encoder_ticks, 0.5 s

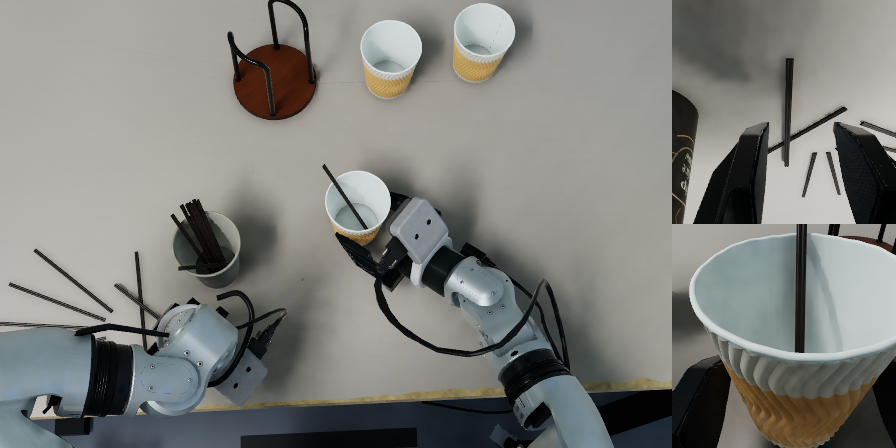R joints -41 -39 46 29 45 -7 26, 379 -44 40, 60 76 -26, 78 -62 0, 62. L joints -84 54 -102 -35 24 56 -76, 242 156 41, 19 31 -93, -81 58 3, 34. Camera 65 -18 939, 32 0 -95, 1 -100 0
1581,1606,2571,2382,2559,1970,2349,62,1087,2668,892,1650,2316,2681,1181,34

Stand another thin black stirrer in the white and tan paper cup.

1581,1606,2571,2382,2559,1970,2349,59,1080,2665,889,1652,2316,2680,1184,32
